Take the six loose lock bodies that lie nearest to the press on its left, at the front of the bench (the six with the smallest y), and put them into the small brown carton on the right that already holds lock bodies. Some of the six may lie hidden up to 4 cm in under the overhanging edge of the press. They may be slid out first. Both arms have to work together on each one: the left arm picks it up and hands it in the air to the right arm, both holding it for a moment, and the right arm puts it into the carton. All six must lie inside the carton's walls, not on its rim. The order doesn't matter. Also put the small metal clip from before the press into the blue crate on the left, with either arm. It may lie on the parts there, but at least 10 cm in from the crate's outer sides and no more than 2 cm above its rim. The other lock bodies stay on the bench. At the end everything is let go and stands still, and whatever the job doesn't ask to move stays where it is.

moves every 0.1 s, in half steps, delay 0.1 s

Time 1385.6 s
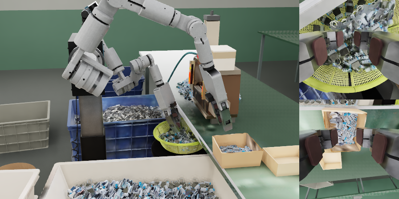C520 R586653578533594513484491598052e474518568 L546712690538591485460501408039e473661764

hold
hold
L500500500500500500505
hold
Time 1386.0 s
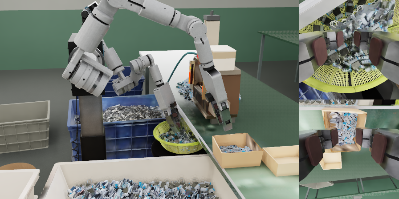C520 R586653578533594513484491598052e474518568 L546712690538591485460501408039e473661764

hold
hold
hold
L500500500500500500505
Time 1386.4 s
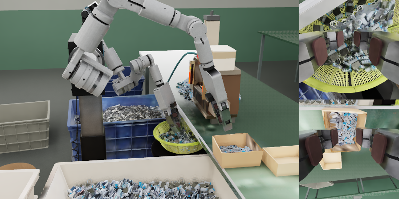C520 R586653578533594513484491598052e474518568 L546712690538591485460501408038e473661764

hold
hold
L500500500500500500507
hold
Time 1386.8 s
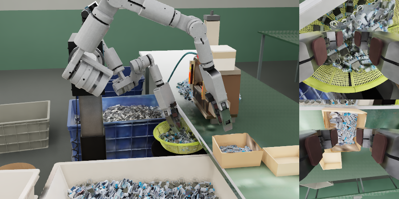C520 R586653578533594513484491598053e474518568 L546712690538591485460501408040e473661764

hold
hold
L500500500500500500508
hold
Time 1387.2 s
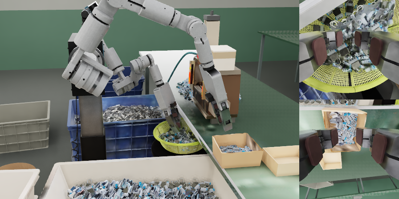C520 R586653578533594513484491598052e474518568 L546712690538591485460501408040e473661764

hold
hold
L500500500500500500507
hold
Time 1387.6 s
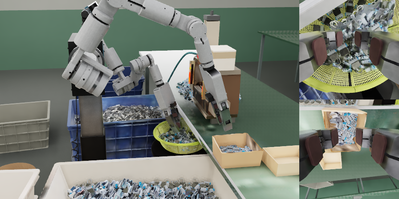C520 R586653578533594513484491598052e474518568 L546712690538591485460501408040e473661764

hold
hold
L500500500500500500507
hold
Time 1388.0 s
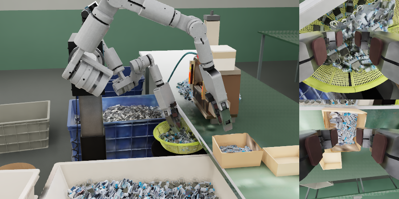C520 R586653578533594513484491598053e474518568 L546712690538591485460501408040e473661764

hold
hold
L500500500500500500507
hold
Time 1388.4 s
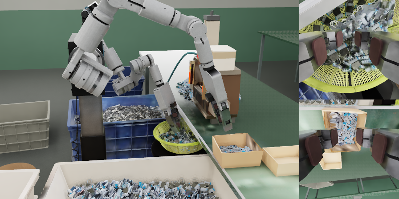C520 R586653578533594513484491598052e474518568 L546712690538591485460501408040e473661764

hold
L500500500500500500505
hold
hold
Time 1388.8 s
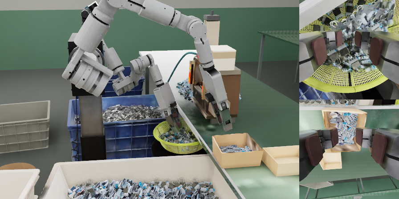C520 R586653578533594513484491598051e474518568 L546712690538591485460501408040e473661764

hold
hold
L500500500500500500505
hold
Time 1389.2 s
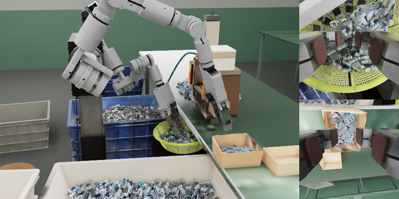C520 R586653578533594513484491598053e474518568 L546712690538591485460501408040e473661764

hold
L500500500500500500505
hold
hold
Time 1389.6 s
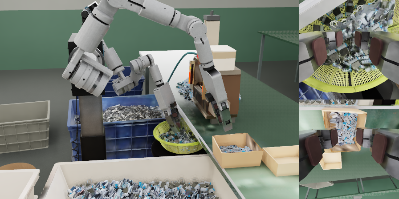C520 R586653578533594513484491598052e474518568 L546712690538591485460501408039e473661764

hold
L500500500500500500506
hold
hold
